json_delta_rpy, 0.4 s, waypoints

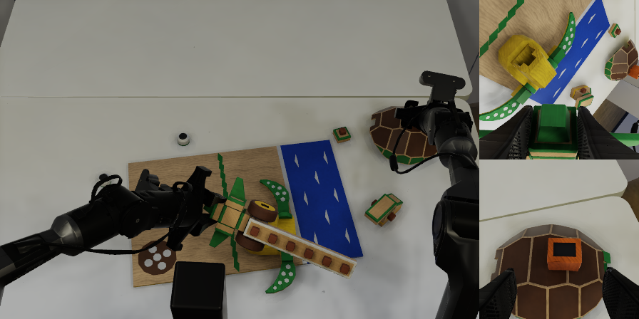R 554 -372 149, 72 -9 -69, -16 -99 -3, 60. L 274 41 206, 47 -54 -70, 65 -33 68, 30. Camera -239 -34 1082, 58 3 -82, 6 -100 0

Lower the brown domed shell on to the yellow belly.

{"right": {"position": {"x": 12.5, "y": -6.6, "z": -19.9}, "rotation": {"roll": 0.1, "pitch": 0.8, "yaw": -0.8}, "grip": 0.62}, "left": {"position": {"x": 0.7, "y": -0.1, "z": 2.8}, "rotation": {"roll": -1.1, "pitch": -0.3, "yaw": 0.6}, "grip": 0.00}}
